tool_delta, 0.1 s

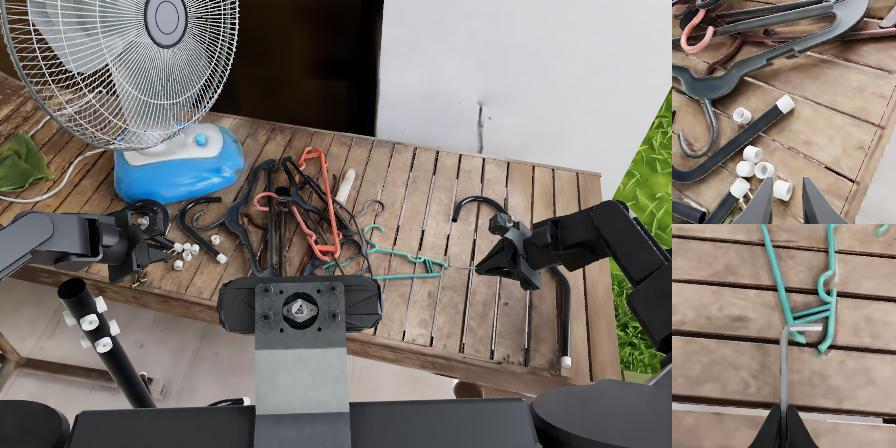R 252 749 572, -71 68 18, 18 -7 98, 4. L -288 709 578, 59 68 43, 22 38 -90, 14. Camera 802, 0 74 67, 100 0 0

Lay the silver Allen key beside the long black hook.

R462493498501499509496 L478502501504497482501
